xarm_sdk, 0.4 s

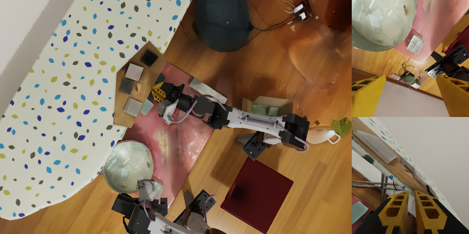R 450 -19 320, 95 32 -3, 24 -63 74, 9. L 187 307 166, -2 0 -100, -71 -71 2, 93. Camera 272 81 1304, 6 -8 -99, -72 -69 1
right.set_servo_cartesian([450.2, -19.1, 320.5, 92.5, -42.4, 106.8])
right.set_gripper_position(83)
left.set_servo_cartesian([187.1, 306.5, 165.9, 179.0, 0.9, -45.0])
left.set_gripper_position(845)

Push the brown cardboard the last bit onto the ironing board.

right.set_servo_cartesian([465.1, -18.2, 328.0, 90.8, -42.4, 108.0])
right.set_gripper_position(84)
left.set_servo_cartesian([187.0, 306.7, 166.0, 179.0, 0.9, -45.0])
left.set_gripper_position(844)
